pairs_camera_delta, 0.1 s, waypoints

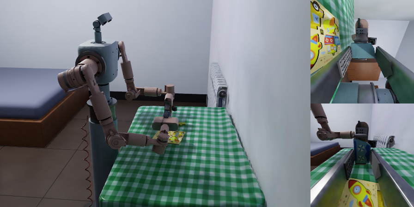R 75 75 1977, 10 -32 94, 100 3 -9, 31. L 74 62 1996, -12 33 -94, 2 -94 -33, 49. Camera 869, 0 -94 -34

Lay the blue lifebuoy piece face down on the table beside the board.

R: position x=+0 y=+0 z=+0 rotation rx=-0.7 ry=+0.1 rz=-0.3 grip=-5 | L: position x=+0 y=+0 z=+0 rotation rx=-0.1 ry=+0.1 rz=+0.3 grip=-3
